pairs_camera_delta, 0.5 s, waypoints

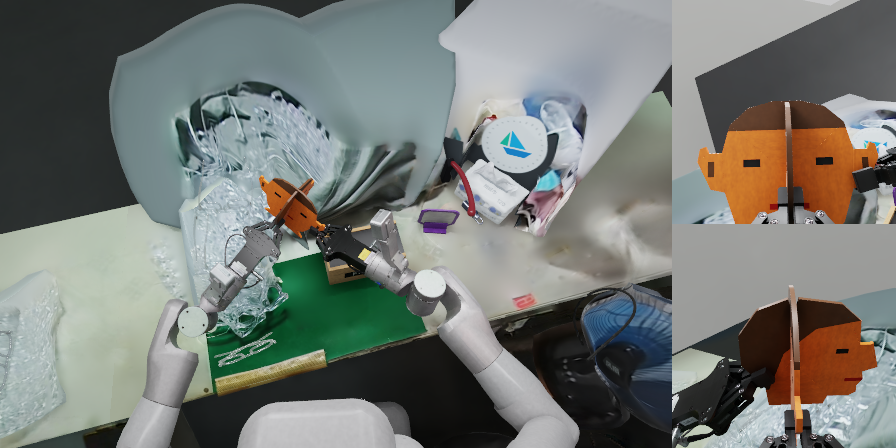R -41 12 974, -83 -48 27, 55 -63 55, 4. L -118 -5 973, 62 -78 7, 78 62 -5, 4. Camera 1133, -1 -44 -90

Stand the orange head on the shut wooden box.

R: position x=+0 y=+0 z=+0 grip=+14 | L: position x=+0 y=+0 z=+0 rotation rx=+0.0 ry=+0.0 rz=+0.0 grip=-4
